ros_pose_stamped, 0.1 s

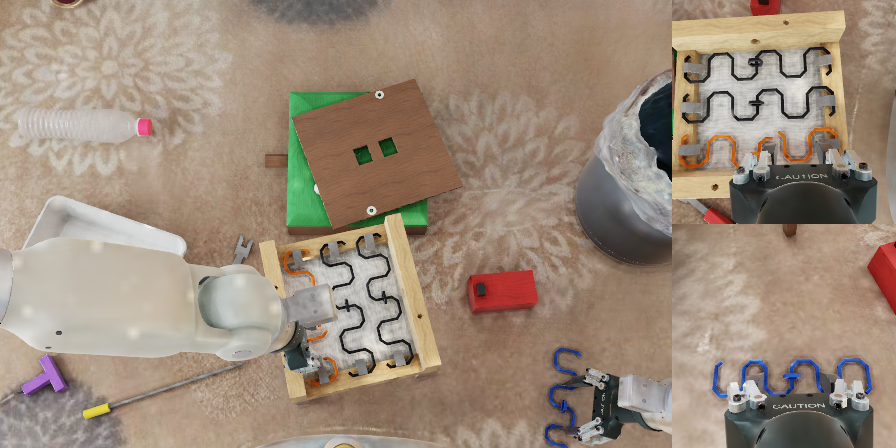R 252 -347 12, 8 41 -91, 98 -19 0, 68. L 312 51 149, 7 -27 -96, -97 -25 0, 47. Camera 106 14 1238, 34 1 -94, 4 -100 0
right_pose: {position: {x: 0.2516, y: -0.3472, z: 0.0120}, orientation: {x: -0.752, y: -0.623, z: -0.165, w: 0.137}}
right_gripper: {position: 0.0682}
left_pose: {position: {x: 0.3120, y: 0.0508, z: 0.1489}, orientation: {x: 0.782, y: -0.607, z: 0.109, w: 0.087}}
left_gripper: {position: 0.0467}

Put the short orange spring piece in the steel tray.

right_gripper: {position: 0.0498}
left_pose: {position: {x: 0.3113, y: 0.0490, z: 0.1317}, orientation: {x: 0.786, y: -0.603, z: 0.108, w: 0.088}}
left_gripper: {position: 0.0477}
